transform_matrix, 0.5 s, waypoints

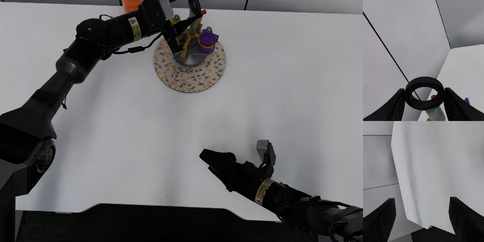R 261 -88 110, 50 76 -42, -23 -35 -91, 60. L 569 -30 245, 52 -83 -19, -82 -42 -39, 45. Camera 104 -28 872, 31 1 -95, 4 -100 0
right matrix: 0.834 -0.231 0.501 0.261 -0.552 -0.350 0.757 -0.088 0.001 -0.908 -0.420 0.110; gripper: 0.060
left matrix: -0.240 -0.820 0.520 0.569 -0.359 -0.423 -0.832 -0.030 0.902 -0.386 -0.193 0.245; gripper: 0.045

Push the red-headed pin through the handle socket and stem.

right matrix: 0.833 -0.232 0.502 0.261 -0.553 -0.350 0.756 -0.088 0.001 -0.908 -0.420 0.110
left matrix: -0.238 -0.820 0.520 0.570 -0.358 -0.424 -0.832 -0.030 0.903 -0.385 -0.193 0.222; gripper: 0.000
